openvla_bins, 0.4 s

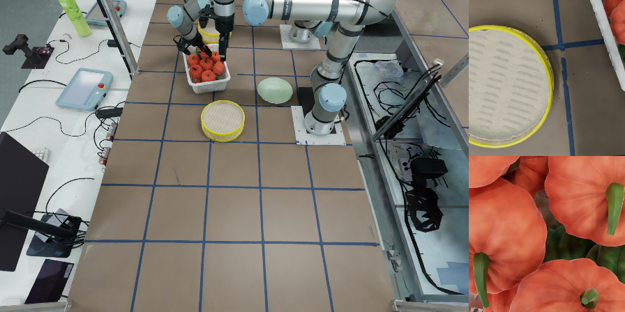R -161 -586 1341, 30 9 95, -67 -68 28, 89. L -42 -436 1026, -3 52 85, 11 -84 52, 89. Camera 1017, 3 -49 -87

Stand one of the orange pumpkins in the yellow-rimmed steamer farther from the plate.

128 128 129 128 128 127 141 128 128 128 128 128 128 255
